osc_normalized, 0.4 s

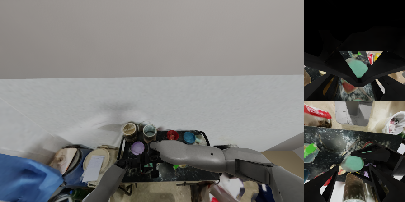R 367 49 149, -1 0 -100, -10 99 1, 81. L 371 52 122, 9 -100 -3, -100 -9 0, 69. Base. Camera 157 59 897, 74 0 -67, 0 -100 0

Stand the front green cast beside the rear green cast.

[0.038, -0.178, 0.133, -0.015, -0.009, -0.008, -0.80, 0.049, 0.139, 0.054, -0.002, -0.015, 0.220, 0.37, 0.001, 0.000, -0.001]
